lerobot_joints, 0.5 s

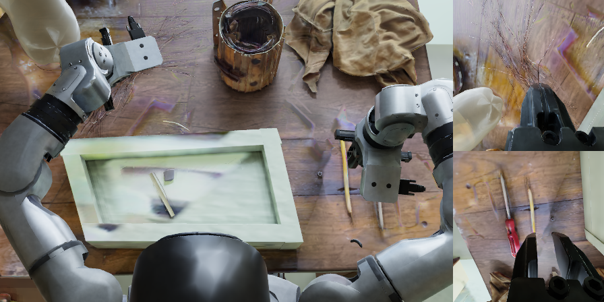R joints -111 -80 109 17 1 -75 63, 235 -226 135, -7 0 -100, 6 100 0, 18. L joints -92 54 -77 23 -24 44 -54, 397 165 109, 36 -11 -93, -90 -31 -32, 0. Camera -3 -7 857, 33 -2 -94, 1 -100 2
{"right_j1.pos": -111.0, "right_j2.pos": -80.3, "right_j3.pos": 109.0, "right_j4.pos": 16.8, "right_j5.pos": 1.2, "right_j6.pos": -75.5, "right_j7.pos": 62.9, "right_grip.pos": 22, "left_j1.pos": -92.2, "left_j2.pos": 54.4, "left_j3.pos": -77.0, "left_j4.pos": 22.7, "left_j5.pos": -24.4, "left_j6.pos": 43.8, "left_j7.pos": -54.4, "left_grip.pos": 0}

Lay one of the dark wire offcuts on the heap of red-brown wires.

{"right_j1.pos": -111.0, "right_j2.pos": -80.3, "right_j3.pos": 109.0, "right_j4.pos": 16.8, "right_j5.pos": 1.2, "right_j6.pos": -75.5, "right_j7.pos": 62.9, "right_grip.pos": 22, "left_j1.pos": -80.3, "left_j2.pos": 41.3, "left_j3.pos": -73.3, "left_j4.pos": 49.1, "left_j5.pos": -24.7, "left_j6.pos": 35.6, "left_j7.pos": -40.0, "left_grip.pos": 0}
